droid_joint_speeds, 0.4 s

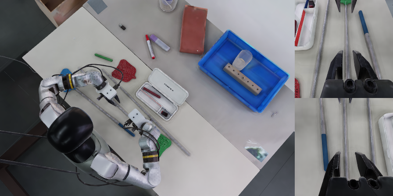R joints -28 -57 34 -28 15 43 56, 219 -82 40, 4 54 -84, 100 -8 -1, 28. L joints -28 50 -35 -10 -17 18 -62, 223 46 42, -5 -77 -64, -100 6 1, 17. Camera 65 -269 1431, 19 16 -97, 65 -76 1

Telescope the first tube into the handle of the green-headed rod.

[0.06, 0.28, 0.01, 0.14, 0.01, -0.20, -0.12, 0.81, 0.12, 0.29, 0.16, 0.24, -0.02, -0.37, -0.24, 0.77]
